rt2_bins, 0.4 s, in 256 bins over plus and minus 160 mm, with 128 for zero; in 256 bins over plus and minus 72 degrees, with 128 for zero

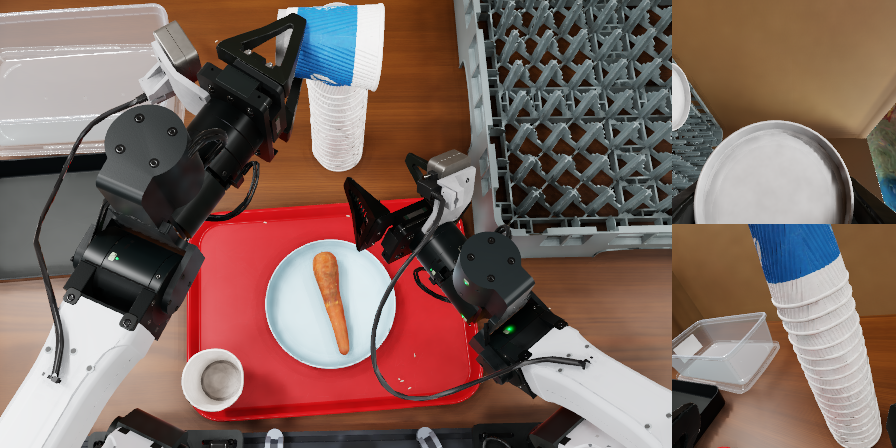R 313 -33 228, 84 53 -12, 46 -81 -36, 91. L 361 61 419, 83 -55 -2, 0 -5 100, 59. Camera 36 30 910, 31 -1 -95, -2 -100 0

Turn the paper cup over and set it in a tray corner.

0 112 143 205 176 156 134 1 126 130 110 113 136 132 95
